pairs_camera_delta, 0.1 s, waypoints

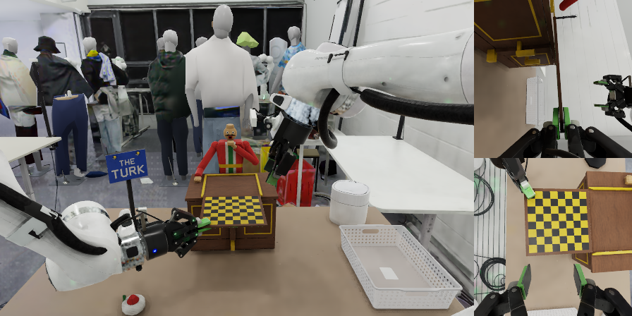R 85 45 785, -40 83 38, -2 -42 91, 66. L -81 172 780, 84 -19 51, -1 -94 -33, 6. Camera 623, -1 -94 -33

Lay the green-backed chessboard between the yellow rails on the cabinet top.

R: position x=+0 y=+0 z=+0 rotation rx=+0.0 ry=-0.2 rz=+0.1 grip=+1 | L: position x=-1 y=-2 z=+12 rotation rx=+0.3 ry=+0.3 rz=+0.5 grip=-6
